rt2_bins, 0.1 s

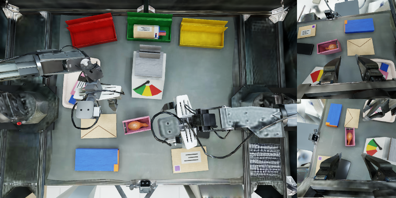R -48 -67 156, -11 55 -83, 98 18 -1, 65. L -12 138 106, -63 -10 -77, -3 99 -11, 50. Camera -10 -1 705, 7 -2 -100, 0 -100 2

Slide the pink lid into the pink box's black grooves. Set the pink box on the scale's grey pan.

0 127 134 120 128 128 128 2 131 139 126 128 117 121 67
